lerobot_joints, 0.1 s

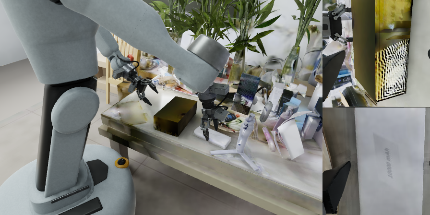R joints -9 63 -56 68 146 26 69, 503 -207 20, 10 -24 -97, -92 -40 0, 89. L joints 8 -35 87 -84 45 -16 -33, 367 94 89, 28 -86 -42, -22 37 -90, 94. Camera -49 -720 631, 41 73 -54, 87 -49 0
{"right_j1.pos": -9.1, "right_j2.pos": 62.5, "right_j3.pos": -56.1, "right_j4.pos": 68.2, "right_j5.pos": 145.7, "right_j6.pos": 25.6, "right_j7.pos": 69.3, "right_grip.pos": 91, "left_j1.pos": 8.2, "left_j2.pos": -35.2, "left_j3.pos": 86.8, "left_j4.pos": -84.5, "left_j5.pos": 45.0, "left_j6.pos": -15.7, "left_j7.pos": -33.0, "left_grip.pos": 95}

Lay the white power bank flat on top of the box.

{"right_j1.pos": -9.1, "right_j2.pos": 62.6, "right_j3.pos": -56.1, "right_j4.pos": 68.2, "right_j5.pos": 145.7, "right_j6.pos": 25.6, "right_j7.pos": 69.3, "right_grip.pos": 91, "left_j1.pos": 6.8, "left_j2.pos": -31.5, "left_j3.pos": 87.1, "left_j4.pos": -87.7, "left_j5.pos": 46.1, "left_j6.pos": -16.5, "left_j7.pos": -33.1, "left_grip.pos": 95}
